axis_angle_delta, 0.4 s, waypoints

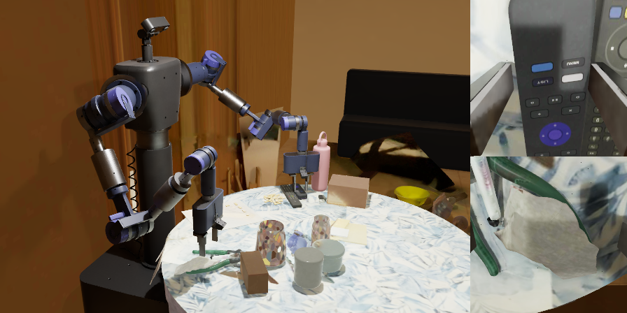R 410 -480 98, -1 1 -100, -2 -100 -1, 90. L 562 204 33, 0 1 -100, -87 -49 0, 47. Camera 934 -1678 878, -32 88 -34, 94 34 0

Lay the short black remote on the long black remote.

right position: 0.0 0.0 0.0
left position: 0.0 -0.2 1.1; rotation: -0.35 -0.74 0.57 0.3; gripper: 4.0
